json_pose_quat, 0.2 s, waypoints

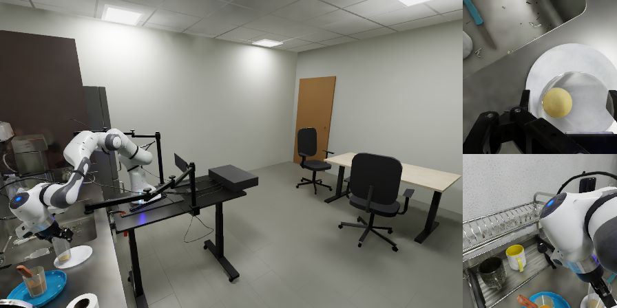R 451 392 279, -23 -38 -90, -86 51 0, 81. Camera 267 1637 984, -54 -80 -26, -83 56 0
{"arm": {"position": [0.451, 0.392, 0.279], "rotation": [0.198, 0.483, -0.846, 0.112], "gripper": 0.081}}

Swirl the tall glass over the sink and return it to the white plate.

{"arm": {"gripper": 0.077}}
